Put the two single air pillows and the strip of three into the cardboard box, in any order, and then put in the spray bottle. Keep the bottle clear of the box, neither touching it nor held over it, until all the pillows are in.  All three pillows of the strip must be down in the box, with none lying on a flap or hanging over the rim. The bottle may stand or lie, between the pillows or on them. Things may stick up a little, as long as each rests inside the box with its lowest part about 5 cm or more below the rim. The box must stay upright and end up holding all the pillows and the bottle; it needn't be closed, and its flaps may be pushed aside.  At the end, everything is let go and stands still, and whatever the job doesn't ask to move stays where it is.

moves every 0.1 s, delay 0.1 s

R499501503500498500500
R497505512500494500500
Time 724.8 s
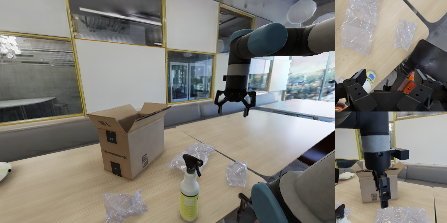C514 R565544384498600503596503471085

R493510524500487499500
R489517537500480499500
R485524546499473499500
R481533554499469499500
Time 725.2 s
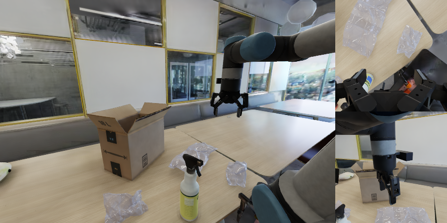C514 R562548394499600503599502488085

R476541557499466499500
R472549558499464499500
R469555556499462499500
R467561552499462499500
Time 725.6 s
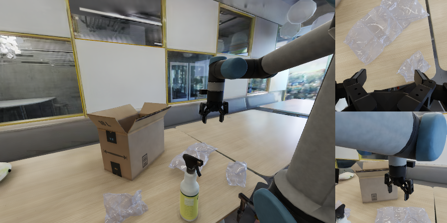C514 R553563414499600502595501531085

R467563546499464499500
R468563538499467499500
R471560530499470499500
R475553522499474499500
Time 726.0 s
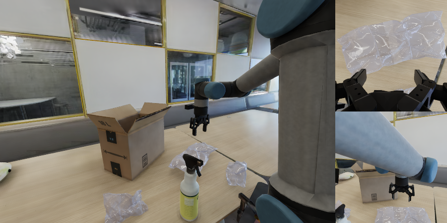C514 R541585430499600500573500569085

R481542516499480499500
R488526509500488500500
R495512503500495500500
R499504499
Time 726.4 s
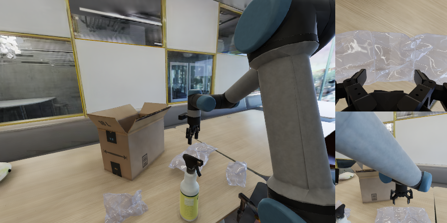C514 R534598436500600500556500583085

R500503498
R500503498
R500503498
R500502498
R500502499
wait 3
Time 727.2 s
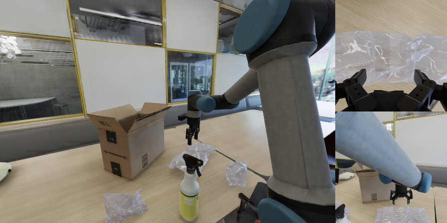C514 R534599436500600500555500583085

hold
R500517502
R503555505
R506588505500501500500
R507583502
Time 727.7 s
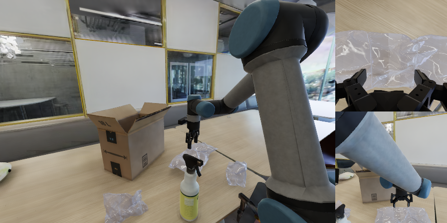C514 R534610437500600500555500583085

R504545500
R502512500
hold
hold
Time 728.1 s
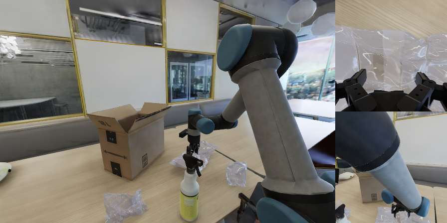C514 R535626437500600500556500583085

hold
hold
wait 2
R500499500500501500460
R500500500500501500460
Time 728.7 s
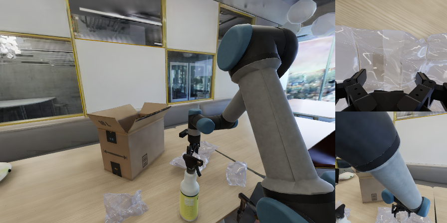C514 R536626437500600500556500583084

R500500500500501500460
R500500500500500500460
R500500500500500500460
R500500500500500500460
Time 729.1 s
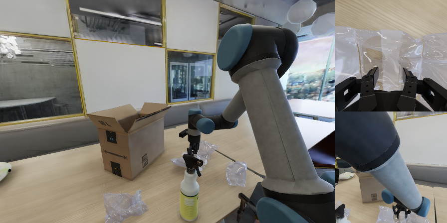C514 R536626437500600500556500583037

R500500500500500500470
R500500500500500500481
R500500500500500500481
R500500500500500500481
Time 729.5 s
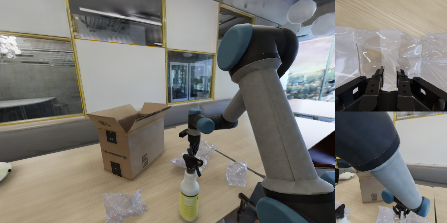C514 R536626437500600500556500583020

hold
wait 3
R500492500
R500484500
R500467500
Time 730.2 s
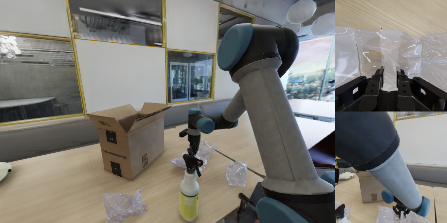C514 R536625437500600500556500583020

R500456501
R500442502
R500436503
R499432502501505500490
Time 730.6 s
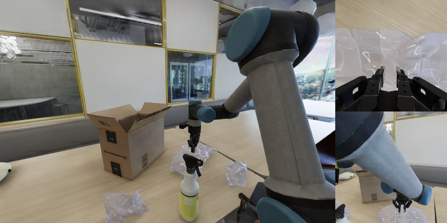C514 R536609437500600499556501583020

R499431502501510500490
R499432502501517501490
R499433502501520501490
R499434502501522501490
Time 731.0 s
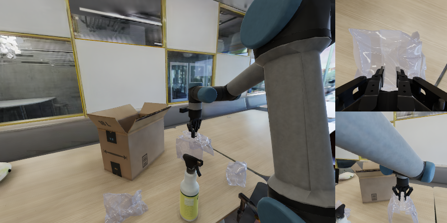C514 R536585437500600500567500574019

R499433502501522501490
R499433502501522502490
R499433501501523502490
R500434501501523501490
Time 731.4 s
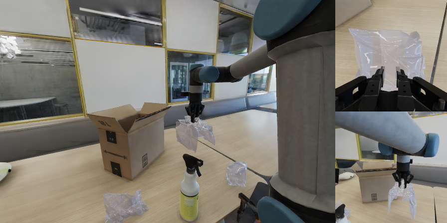C514 R536562437498600500585501553019

R500432501500523501490
R499433501500522501490
R499433501500522502490
R497434500501522502490
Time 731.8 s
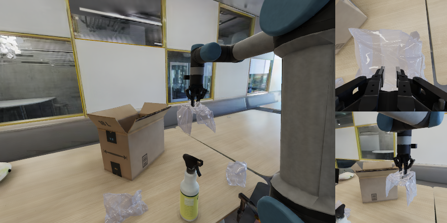C514 R536539437498600501596502526020

R495434500501523502490
R487435498501523501490
R480437497500523501490
R469443495500522502490
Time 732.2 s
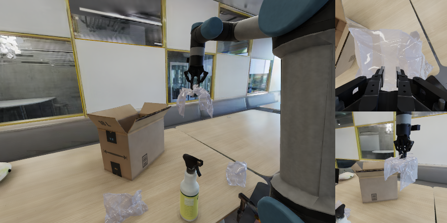C514 R533515437496600502600504498020

R463447495499522502490
R454455493499522502490
R450460492499522502490
R454470492500519502490
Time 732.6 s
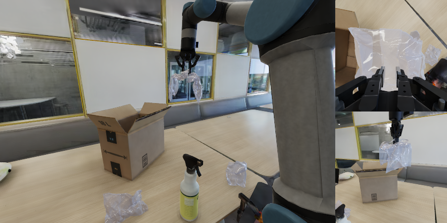C514 R520497434495600502595506470019

R461475494500516501490
R478488497499508500490
R489495499500503500490
R498501500
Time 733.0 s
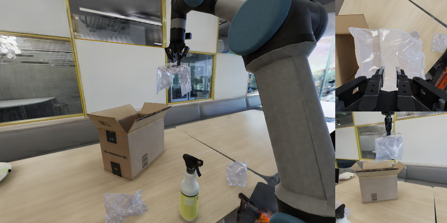C514 R508489432494600503589506455020

hold
hold
hold
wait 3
R469504507502500503490
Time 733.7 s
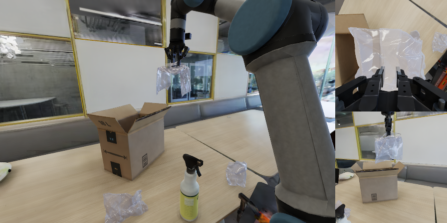C514 R508489432494600503589507455020

R399513515507500511490
R333522510511500519490
R373517502508500515490
R412512492504500511490
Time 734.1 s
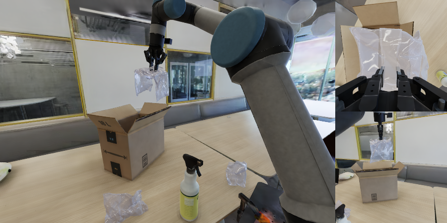C514 R471494435480597512587523456019

R468504496501500504490
R474503497501500503490
hold
hold
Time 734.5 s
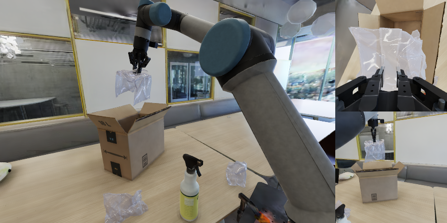C514 R456496433474596514585530456020

hold
hold
R496521510499500498490
R488573532497500494490
R481644555494500488490
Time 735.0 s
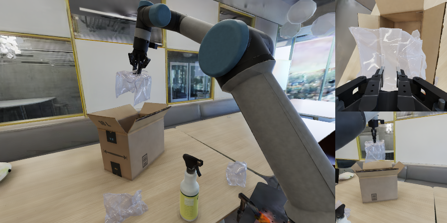C514 R455504436476596513586527456020

R486616542495500491490
R492643539494500489490
R501662531493500488490
R502643525494500489490
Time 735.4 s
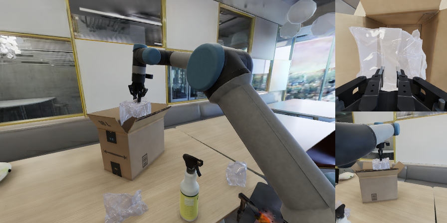C514 R450548450488599507588514455020

R509618512495499491490
R509580504496499494490
R508566503497499495490
R503516501
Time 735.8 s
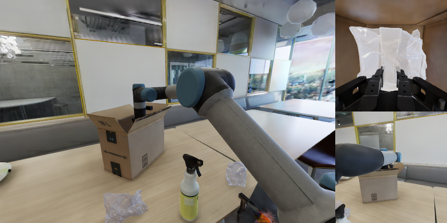C514 R452591455499600500589501455020

R502501501
R501501500
hold
hold
